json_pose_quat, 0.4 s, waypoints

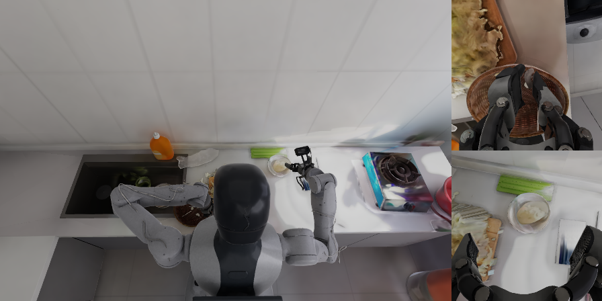R 459 -352 292, 78 20 -59, 24 -97 -2, 121. L 234 110 125, -4 -20 -98, -97 24 0, 9. Camera -147 36 1379, 53 -1 -85, -1 -100 0
{"right": {"position": [0.459, -0.352, 0.292], "rotation": [0.064, -0.885, -0.102, -0.449], "gripper": 0.121}, "left": {"position": [0.234, 0.110, 0.125], "rotation": [0.078, 0.615, -0.782, 0.064], "gripper": 0.009}}

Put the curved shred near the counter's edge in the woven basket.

{"left": {"position": [0.254, 0.214, 0.097], "rotation": [0.076, 0.697, -0.709, 0.075], "gripper": 0.002}}
